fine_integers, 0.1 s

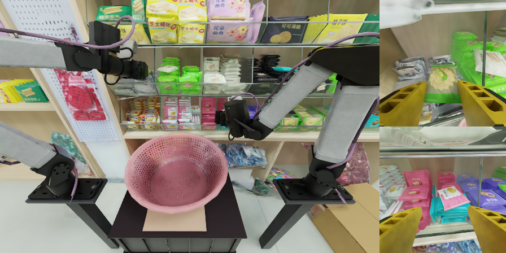R 316 -186 123, 98 -9 -18, -9 -100 1, 80. L 344 217 314, 94 -17 -29, -18 -98 -1, 53. Camera -251 -1 428, 83 0 -55, 0 -100 0
31613,-18618,12287,23644,-973,19694,7989,34393,21690,31350,24261,-2305,18100,5331

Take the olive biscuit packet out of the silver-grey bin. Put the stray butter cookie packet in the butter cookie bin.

31602,-19319,12909,23513,-939,19835,7910,34484,21599,31619,24119,-2159,18157,5046
